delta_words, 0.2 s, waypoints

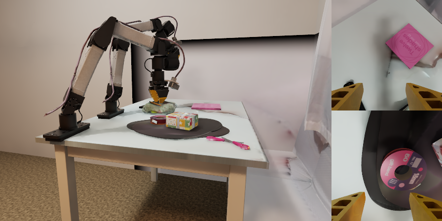R -33 134 1005, 1 100 0, 41 0 -91, 53. L 54 -77 1426, 50 79 36, 59 0 -81, 50. Camera 243, 0 18 98, 100 0 0

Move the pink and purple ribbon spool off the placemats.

R left 8 down 44 near 3 tipnear 1 tipleft 2 close 1 L right 0 tipaway 0 close 1
